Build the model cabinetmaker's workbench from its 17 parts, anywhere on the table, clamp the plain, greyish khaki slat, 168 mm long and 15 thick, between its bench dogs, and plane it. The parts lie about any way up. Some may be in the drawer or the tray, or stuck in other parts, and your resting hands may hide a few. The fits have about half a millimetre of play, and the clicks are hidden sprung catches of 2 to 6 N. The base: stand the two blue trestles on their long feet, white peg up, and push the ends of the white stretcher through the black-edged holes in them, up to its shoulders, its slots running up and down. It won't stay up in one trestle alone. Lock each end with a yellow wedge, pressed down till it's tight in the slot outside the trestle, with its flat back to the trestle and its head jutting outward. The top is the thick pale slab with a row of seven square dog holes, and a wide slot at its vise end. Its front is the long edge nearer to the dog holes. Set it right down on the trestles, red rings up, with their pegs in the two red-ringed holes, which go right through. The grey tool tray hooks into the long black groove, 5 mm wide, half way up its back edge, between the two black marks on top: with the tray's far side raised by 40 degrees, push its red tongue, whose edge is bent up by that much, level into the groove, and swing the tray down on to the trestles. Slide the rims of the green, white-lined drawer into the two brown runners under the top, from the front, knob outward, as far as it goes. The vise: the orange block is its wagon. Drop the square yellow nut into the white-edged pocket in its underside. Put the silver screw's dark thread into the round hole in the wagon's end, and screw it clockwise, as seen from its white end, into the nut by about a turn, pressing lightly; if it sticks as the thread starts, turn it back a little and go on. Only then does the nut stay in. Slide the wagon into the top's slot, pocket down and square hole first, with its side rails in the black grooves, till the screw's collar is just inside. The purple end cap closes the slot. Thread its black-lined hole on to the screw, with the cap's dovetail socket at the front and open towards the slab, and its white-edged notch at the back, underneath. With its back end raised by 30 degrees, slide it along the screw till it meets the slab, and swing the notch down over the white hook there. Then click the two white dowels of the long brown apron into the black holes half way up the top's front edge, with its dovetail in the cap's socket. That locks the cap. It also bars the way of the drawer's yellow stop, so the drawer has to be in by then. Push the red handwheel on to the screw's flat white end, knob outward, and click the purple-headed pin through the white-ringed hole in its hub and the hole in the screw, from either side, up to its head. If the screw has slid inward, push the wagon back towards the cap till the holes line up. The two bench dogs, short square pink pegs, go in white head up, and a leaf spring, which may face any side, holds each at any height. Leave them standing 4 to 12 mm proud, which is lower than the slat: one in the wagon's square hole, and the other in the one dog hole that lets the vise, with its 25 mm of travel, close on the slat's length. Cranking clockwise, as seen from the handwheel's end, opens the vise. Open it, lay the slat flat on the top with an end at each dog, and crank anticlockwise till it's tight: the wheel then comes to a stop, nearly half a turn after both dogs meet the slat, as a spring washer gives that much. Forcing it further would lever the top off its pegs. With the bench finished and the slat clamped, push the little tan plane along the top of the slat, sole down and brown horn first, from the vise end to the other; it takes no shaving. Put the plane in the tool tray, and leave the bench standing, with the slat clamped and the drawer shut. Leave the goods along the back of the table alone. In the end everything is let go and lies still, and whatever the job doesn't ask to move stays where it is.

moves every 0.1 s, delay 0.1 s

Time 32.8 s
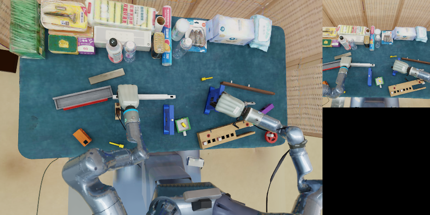C580 R608711265500600500403500526019e667648183 L506722272510599499499501600020e477626222

hold
R500489500
R500478500
R481475503501496500490
R463478505501492500490
R446488505501488500490
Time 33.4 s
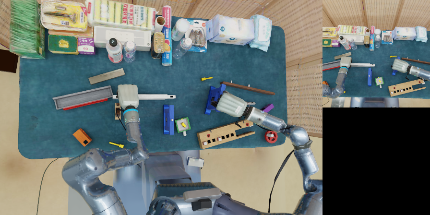C580 R601703265500600499402500521019e667644188 L506722272510599499499501600020e477626222

R442498507501487500490
R441504506501487501490
R443507505500487501490
R465515502499492501490
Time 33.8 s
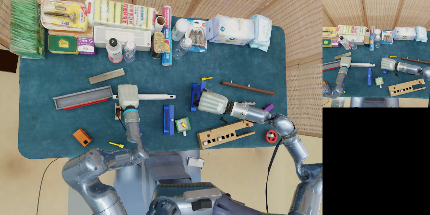C580 R579704267501600501400501503019e660645200 L506722272510599499499501600020e477626222

R486521500
R498516499
R497504498
R498499499
